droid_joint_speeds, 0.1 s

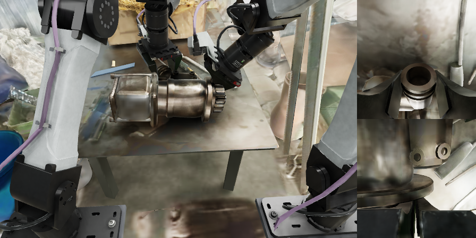R joints 12 99 59 -30 -35 -69, 332 -84 42, 16 63 -76, 99 -8 14, 0. L joints -22 133 114 -64 -5 -45, 419 49 39, 15 4 -99, 39 -92 2, 48. Camera -181 24 428, 73 -2 -69, -5 -100 -2

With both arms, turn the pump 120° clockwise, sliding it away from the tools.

[0.24, -0.34, -0.36, 0.32, 0.22, 0.47, 1.00, -0.05, 0.00, -0.01, 0.04, 0.04, 0.47, 0.96]
